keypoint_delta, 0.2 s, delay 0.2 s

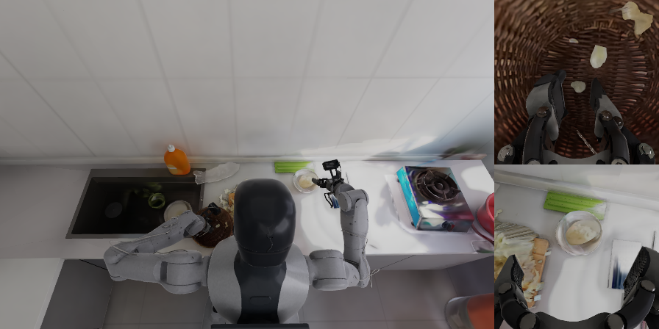R 382 1087 610, -21 59 78, 97 2 25, 121. L -200 1355 444, 23 94 24, 72 0 -69, 26. Camera 1379, 0 85 53, 100 0 0

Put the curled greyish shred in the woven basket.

L501474504504500498498501504
